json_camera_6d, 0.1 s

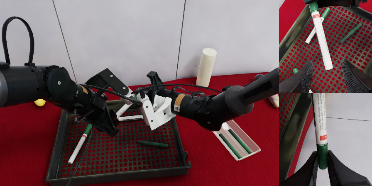R 2 2 631, -72 -20 66, -29 -79 -55, 13. L -78 61 555, 36 36 86, 63 58 -51, 44. Camera 570, -3 -73 -69
{"right": {"position": [0.002, 0.002, 0.631], "rotation": [-0.627, 0.586, -0.514, -0.286, -0.786, -0.548], "gripper": 0.013}, "left": {"position": [-0.078, 0.061, 0.555], "rotation": [0.685, -0.728, 0.014, 0.632, 0.585, -0.508], "gripper": 0.044}}

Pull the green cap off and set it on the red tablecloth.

{"right": {"position": [0.002, 0.002, 0.631], "rotation": [-0.626, 0.586, -0.514, -0.286, -0.786, -0.548], "gripper": 0.000}, "left": {"position": [-0.082, 0.058, 0.555], "rotation": [0.772, -0.622, -0.129, 0.536, 0.747, -0.394], "gripper": 0.044}}
